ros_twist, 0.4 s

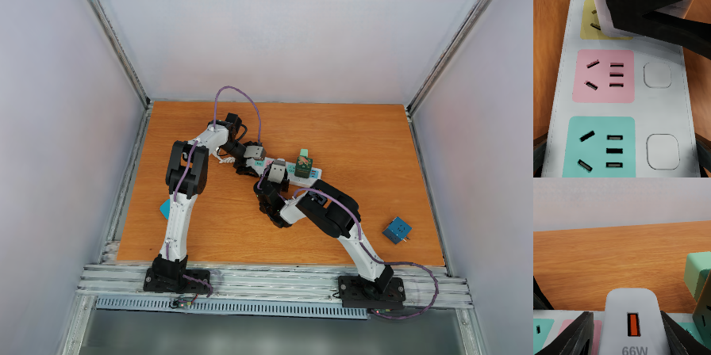R 406 -7 65, 97 -19 -14, -19 -98 1, 36. L 431 71 16, -15 -68 -72, -98 21 0, 78. Camera -137 24 999, 47 1 -88, 4 -100 1

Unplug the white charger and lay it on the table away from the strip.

right_twist: {linear: {x: 0.003, y: -0.002, z: 0.036}, angular: {x: 0.10, y: -0.08, z: -0.03}}
right_gripper: {position: 0.012}
left_twist: {linear: {x: -0.001, y: -0.001, z: -0.001}, angular: {x: -0.01, y: 0.00, z: 0.00}}
left_gripper: {position: 0.061}
